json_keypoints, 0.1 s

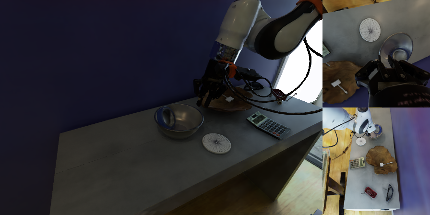R 511 359 125, 9 24 -97, 33 91 25, 31. Camera 138 763 436, 74 -43 -53, -51 -86 -2
{"arm": {"points": [499.6, 330.3, 240.6, 502.2, 335.5, 118.0, 519.0, 382.2, 131.1]}}

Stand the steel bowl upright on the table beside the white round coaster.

{"arm": {"points": [501.6, 329.1, 239.1, 502.3, 330.8, 116.4, 520.7, 377.5, 127.9]}}
